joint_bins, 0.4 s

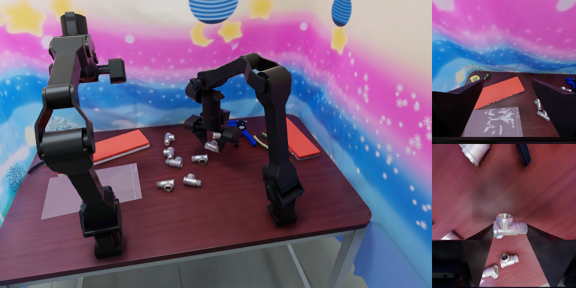R joints 25 105 73 -60 0 68, 292 -97 56, -2 -2 -100, -69 -73 3, 51. L joints 1 69 75 -44 1 1, 352 233 300, 78 0 -62, 0 -100 0, 86. Camera -549 80 676, 80 -18 -58, -22 -98 0

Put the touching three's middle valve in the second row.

161 79 65 143 128 110 25 128 128 128 128 128 128 255
